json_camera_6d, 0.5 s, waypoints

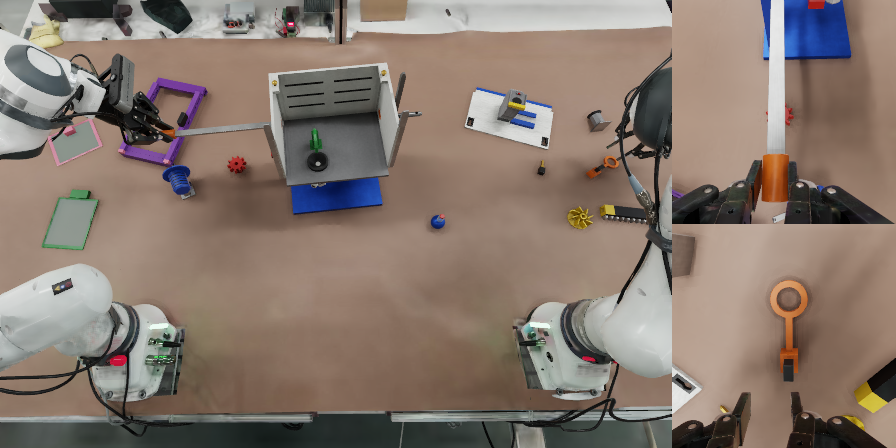R 776 -201 957, -31 42 85, 51 83 -22, 35. L -417 -221 853, 49 24 84, 13 93 -34, 22. Camera 935, -1 -35 -94
{"right": {"position": [0.776, -0.201, 0.957], "rotation": [0.805, -0.363, 0.470, 0.506, 0.832, -0.225], "gripper": 0.035}, "left": {"position": [-0.417, -0.221, 0.853], "rotation": [0.865, -0.268, -0.424, 0.125, 0.934, -0.335], "gripper": 0.022}}

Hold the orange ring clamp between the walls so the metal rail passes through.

{"right": {"position": [0.794, -0.201, 0.957], "rotation": [0.815, -0.341, 0.468, 0.513, 0.801, -0.309], "gripper": 0.035}, "left": {"position": [-0.418, -0.221, 0.854], "rotation": [0.865, -0.266, -0.426, 0.119, 0.932, -0.342], "gripper": 0.000}}
